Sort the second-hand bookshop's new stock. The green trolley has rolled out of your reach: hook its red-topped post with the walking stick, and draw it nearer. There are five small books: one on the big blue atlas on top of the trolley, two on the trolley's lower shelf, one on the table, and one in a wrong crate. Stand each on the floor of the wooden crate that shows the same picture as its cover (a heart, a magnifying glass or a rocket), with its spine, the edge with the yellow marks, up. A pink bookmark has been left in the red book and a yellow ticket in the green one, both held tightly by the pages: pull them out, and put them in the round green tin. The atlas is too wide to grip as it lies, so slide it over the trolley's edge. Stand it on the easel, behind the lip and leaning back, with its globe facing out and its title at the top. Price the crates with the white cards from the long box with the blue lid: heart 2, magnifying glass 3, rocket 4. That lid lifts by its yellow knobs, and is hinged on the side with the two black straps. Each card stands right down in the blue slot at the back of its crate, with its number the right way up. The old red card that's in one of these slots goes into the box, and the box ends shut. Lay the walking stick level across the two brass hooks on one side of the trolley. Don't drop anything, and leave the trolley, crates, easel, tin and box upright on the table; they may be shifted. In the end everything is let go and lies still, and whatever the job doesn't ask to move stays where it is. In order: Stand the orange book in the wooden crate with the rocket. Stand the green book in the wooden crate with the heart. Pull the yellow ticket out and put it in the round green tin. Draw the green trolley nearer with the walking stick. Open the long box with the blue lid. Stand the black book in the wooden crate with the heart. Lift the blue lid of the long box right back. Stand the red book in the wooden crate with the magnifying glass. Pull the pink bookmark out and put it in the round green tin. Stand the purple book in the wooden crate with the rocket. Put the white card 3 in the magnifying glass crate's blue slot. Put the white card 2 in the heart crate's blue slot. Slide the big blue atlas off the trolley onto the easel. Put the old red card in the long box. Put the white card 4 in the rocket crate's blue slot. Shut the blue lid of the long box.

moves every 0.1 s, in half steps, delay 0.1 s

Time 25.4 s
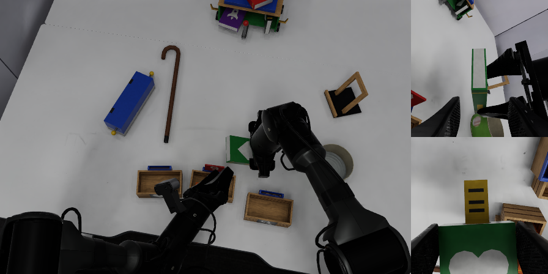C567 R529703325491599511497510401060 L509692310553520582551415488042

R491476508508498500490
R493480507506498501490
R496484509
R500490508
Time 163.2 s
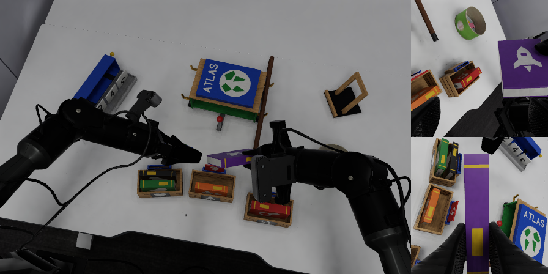C567 R519666307439571534491451587017 L492672313584553494544424452079

R530432466499526496490 L472546579508488523492
R533424461501528496490 L469550583509486525492
R531426462504528497490 L465550584511486524492
R528430464504528499490 L461548583510486522500
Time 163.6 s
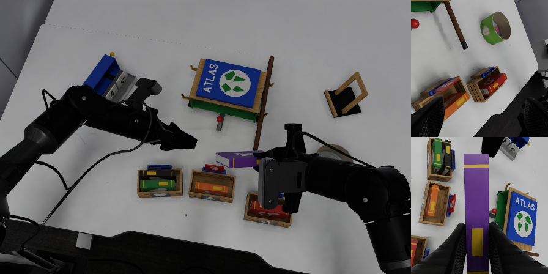C567 R523655303445572542502450587017 L489679324578563500554432450070

R520448474502526498490 L458548581510488522494
R511464484500522498490 L456546582510488522500
R498492502493518495490 L456544580510488522494
R489512516489516494490 L454544580510488522500
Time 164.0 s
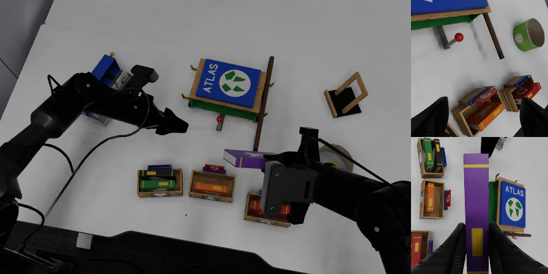C567 R525646299452572550512449585017 L483686336570571507564442449062

R479538530482512491490 L451544576508488523494
R474558537480508490490 L449544575508488521500
R473570538478504490490 L447542573510488521494
R472572536480502490490 L445540574510488521495
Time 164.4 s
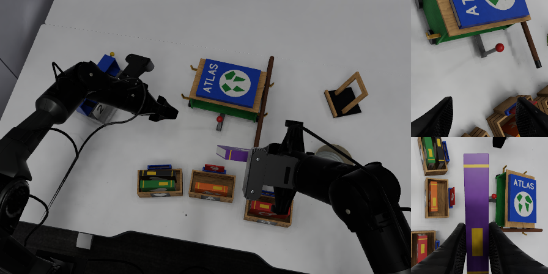C567 R521653304457579544514458589017 L476693347561578513572453449054

R474572533480502492490 L445540574510490521494
R474570533482504491490 L442540572510490521500
R475572531484504491490 L440540570510490521494
R475572529484504491490 L440538568510490521495
